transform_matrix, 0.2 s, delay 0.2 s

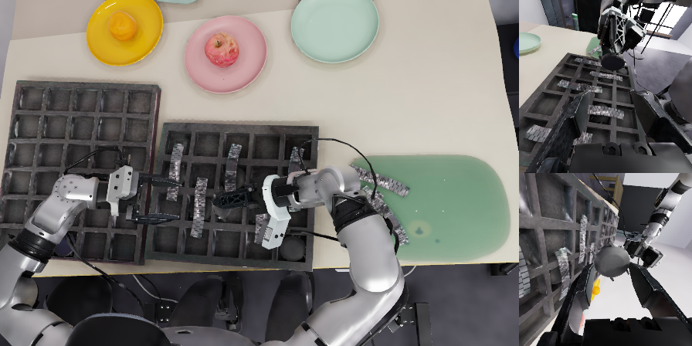R 263 -26 136, -8 93 -36, -18 34 92, 47. L 265 72 139, -2 -93 -38, -98 -5 18, 57. Camera 147 -203 867, 22 16 -96, 2 -99 -16
right matrix: -0.979 -0.184 -0.082 0.263 -0.142 0.339 0.930 -0.026 -0.143 0.923 -0.358 0.136; gripper: 0.047
left matrix: 0.180 -0.983 -0.024 0.265 -0.375 -0.046 -0.926 0.072 0.909 0.176 -0.378 0.139; gripper: 0.057

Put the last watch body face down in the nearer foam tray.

right matrix: -0.955 -0.292 -0.051 0.250 -0.195 0.490 0.850 -0.022 -0.223 0.821 -0.525 0.130; gripper: 0.037
left matrix: 0.293 -0.955 -0.047 0.251 -0.562 -0.133 -0.816 0.127 0.773 0.266 -0.576 0.129; gripper: 0.058
